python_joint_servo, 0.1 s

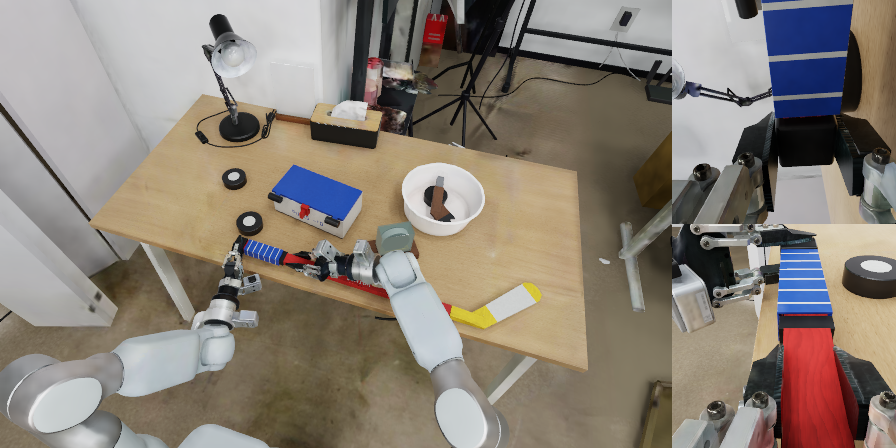R joints -112 -62 81 76 114 -3 -55, 548 92 44, 4 95 -32, 100 -4 0, 28. L joints 73 76 -42 -133 -99 28 -56, 561 244 50, 97 22 1, 0 6 -100, 27. Camera 30 -184 952, 58 17 -79, 28 -96 0
right.servo_j([-1.963, -1.074, 1.418, 1.324, 1.986, -0.061, -0.952])
right.gripper.move(0.028)
left.servo_j([1.266, 1.330, -0.736, -2.318, -1.721, 0.484, -0.978])
left.gripper.move(0.027)

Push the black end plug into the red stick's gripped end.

right.gripper.move(0.000)
left.servo_j([1.268, 1.329, -0.741, -2.319, -1.722, 0.479, -0.982])
left.gripper.move(0.042)
